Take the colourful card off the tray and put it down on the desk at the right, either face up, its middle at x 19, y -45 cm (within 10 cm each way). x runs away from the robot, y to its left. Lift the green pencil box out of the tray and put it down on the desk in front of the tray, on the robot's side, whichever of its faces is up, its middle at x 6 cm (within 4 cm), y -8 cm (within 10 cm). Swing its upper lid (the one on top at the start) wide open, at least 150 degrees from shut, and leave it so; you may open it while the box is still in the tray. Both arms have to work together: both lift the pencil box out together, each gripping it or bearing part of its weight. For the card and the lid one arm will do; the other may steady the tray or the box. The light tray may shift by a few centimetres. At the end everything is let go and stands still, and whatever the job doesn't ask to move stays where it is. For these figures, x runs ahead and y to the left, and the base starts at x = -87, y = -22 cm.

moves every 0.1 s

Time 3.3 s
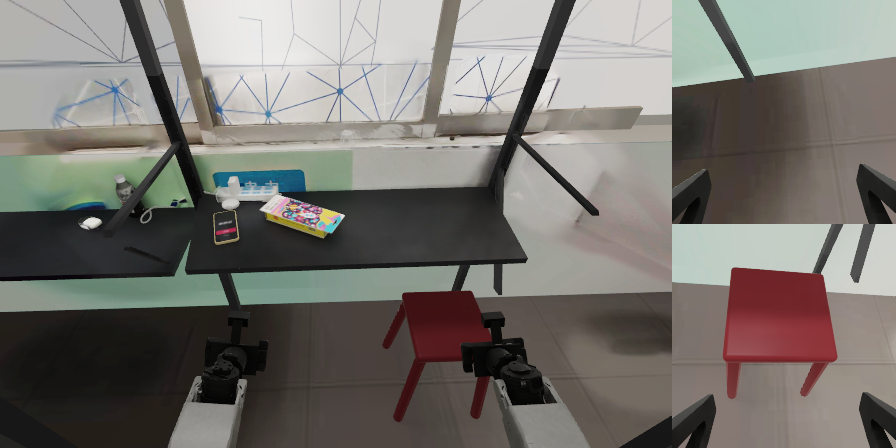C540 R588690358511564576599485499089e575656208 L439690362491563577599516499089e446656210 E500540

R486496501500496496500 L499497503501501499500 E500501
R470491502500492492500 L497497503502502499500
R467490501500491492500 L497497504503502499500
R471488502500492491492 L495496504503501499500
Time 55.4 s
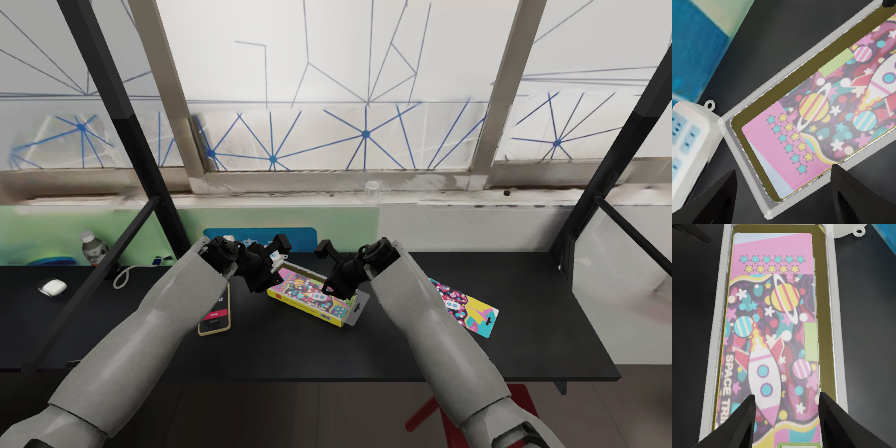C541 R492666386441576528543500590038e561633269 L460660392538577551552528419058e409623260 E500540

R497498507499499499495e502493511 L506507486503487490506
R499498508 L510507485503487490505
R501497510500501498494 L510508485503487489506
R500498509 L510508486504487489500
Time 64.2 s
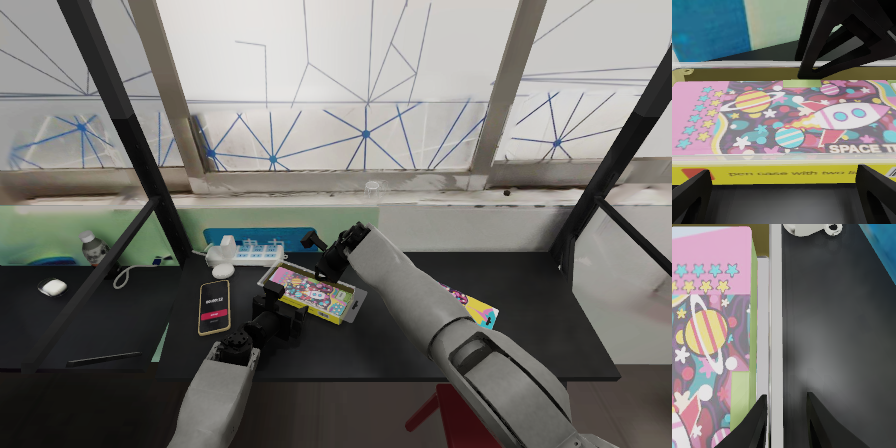C541 R486675403450583524543499590024e553613289 L471675381540536584590500457088e441649226 E500540

R496503493
R497505491
R497506491
R498505493
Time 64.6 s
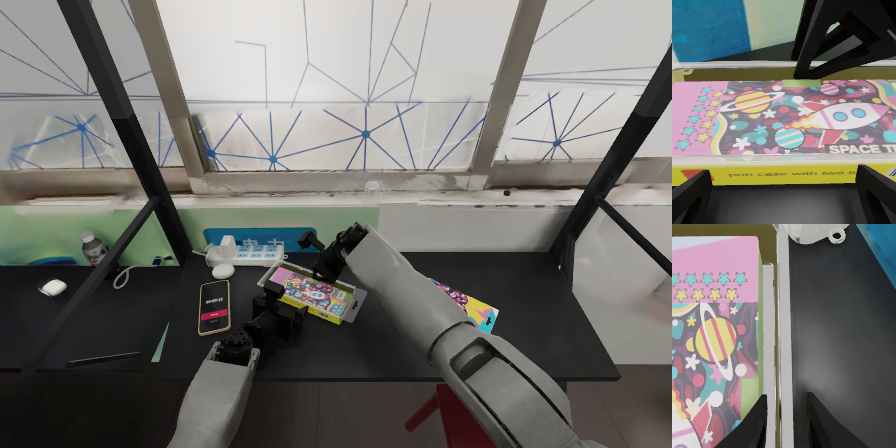C541 R485674402450583526543498590024e553614288 L471675381540536584590500457088e441649226 E500540

R499505493e505501500
R499506494e505501500
R499505494
R499504496
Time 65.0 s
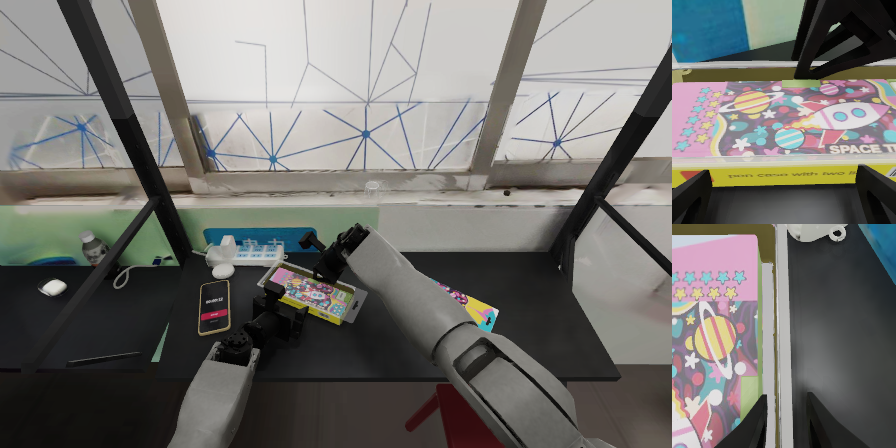C541 R485674402450583526543498590024e555615289 L471675381541536584590500456088e441649226 E500540

R499504496
R499504496
R499503496
R499503496
R499503497
R499503497
R499503497
R499499497
R499495497
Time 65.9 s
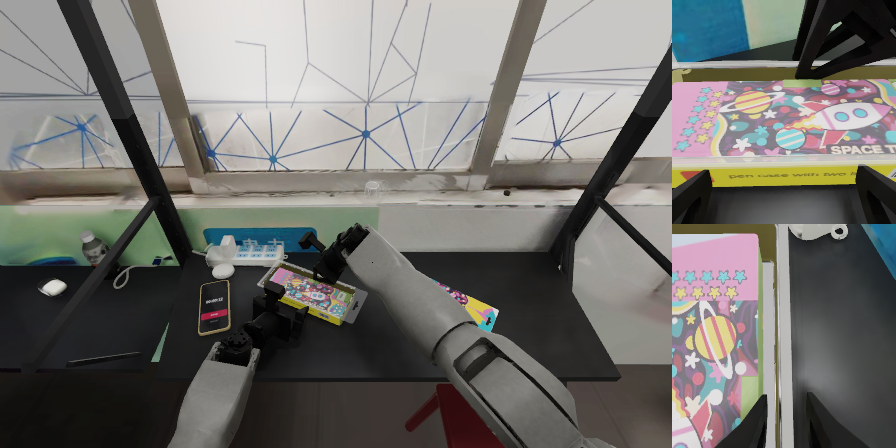C541 R485674401451583525543499590024e555615288 L471675381541537584590500457088e441649226 E500540

R499491496
R498489497
R497486496
R496484496
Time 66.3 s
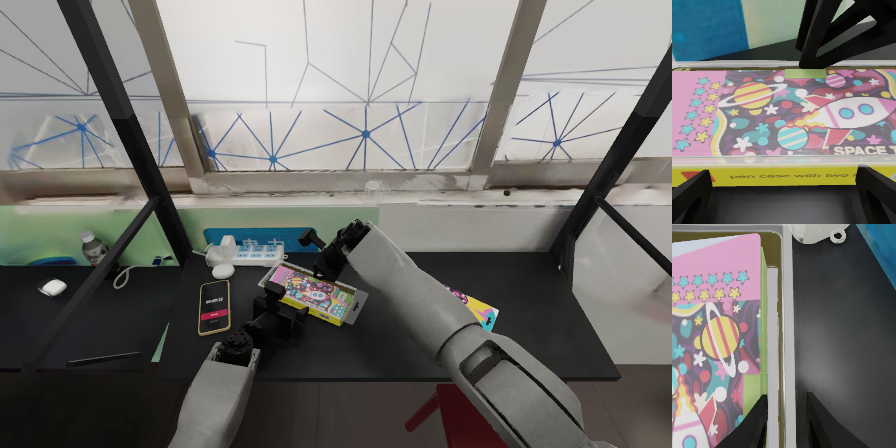C541 R485670400451584525544499590024e557616288 L472675381541537584590500456088e441649226 E500540

R495484495
R495484494
R496490496
R497497498e505499501
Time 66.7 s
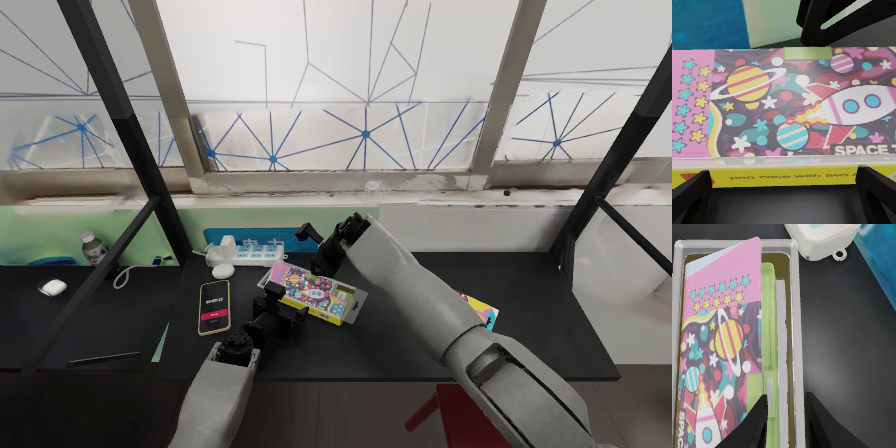C541 R484665399451583525543499590024e559616288 L471676381540537584590500457088e441649226 E500540

R498500499e504499502
hold
R498498499
R497499499
R498499499
R498499499
R498499499
hold
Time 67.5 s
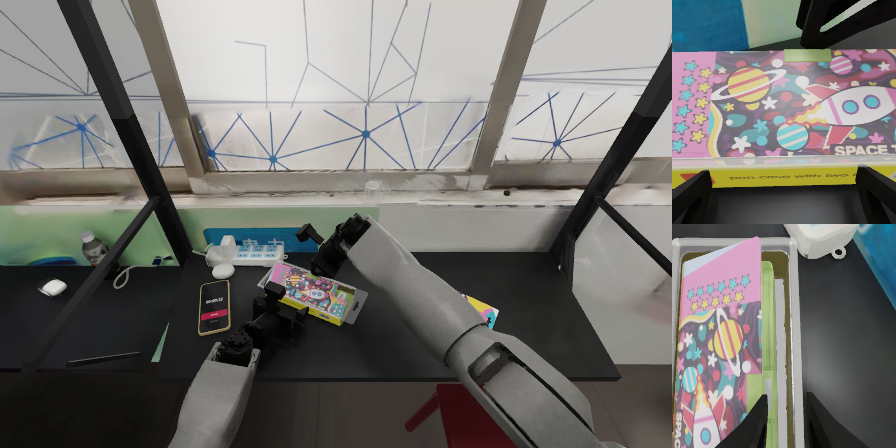C541 R484665399451583525543499590024e560616288 L472676381541537584590500457088e441649226 E500540

R497493496
R495487492
R494485490
R495489489
